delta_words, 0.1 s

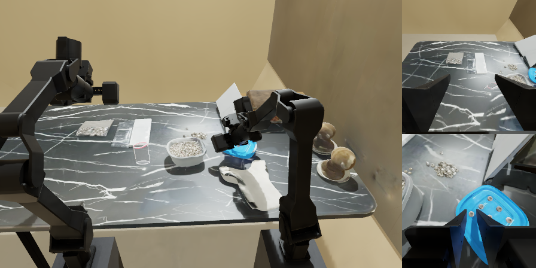R 110 644 856, -27 78 57, 91 1 42, 17. L -327 397 749, -5 66 75, 100 1 5, 86. Camera 675, 0 57 82, 100 0 0

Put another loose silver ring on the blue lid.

R left 15 up 17 away 13 tipaway 0 open 1 L right 0
